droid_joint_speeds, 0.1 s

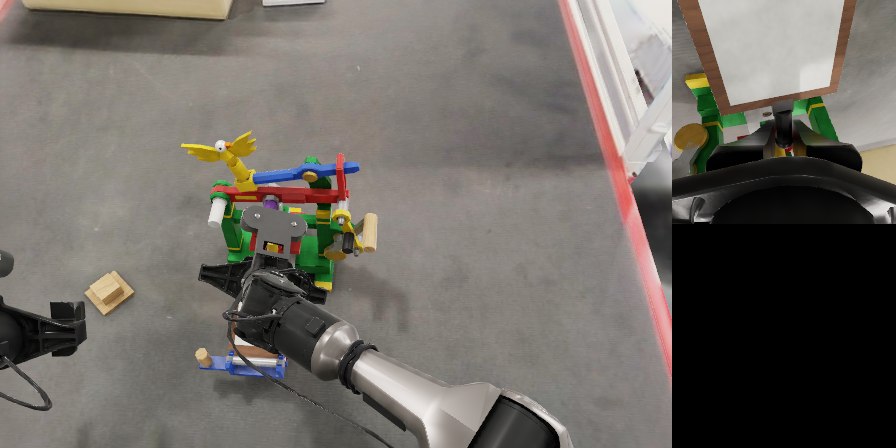R joints 53 125 -101 -34 44 77, 400 80 111, 58 18 -79, 2 97 23, 14. L joints 2 60 -52 0 48 1, 278 311 234, 66 3 -75, -3 100 1, 86. Camera 22 -23 795, 56 0 -83, 1 -100 0

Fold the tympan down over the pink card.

[0.06, 0.20, -0.20, -0.13, 0.24, 0.10, 0.87, 0.00, 0.00, 0.00, 0.00, 0.00, 0.00, 0.00]
